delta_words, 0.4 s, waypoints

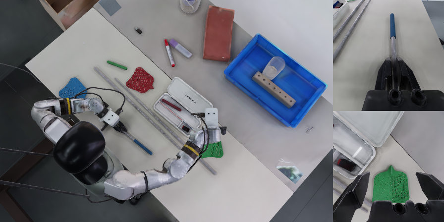R 182 1374 266, 9 96 26, 100 -9 -1, 81. L -168 1420 272, 68 49 -54, -62 0 -78, 7. Camera 1431, 1 97 25, 100 -1 0

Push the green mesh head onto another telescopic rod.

R right 0 tipaway 0 open 1 L right 1 tipaway 0 open 15
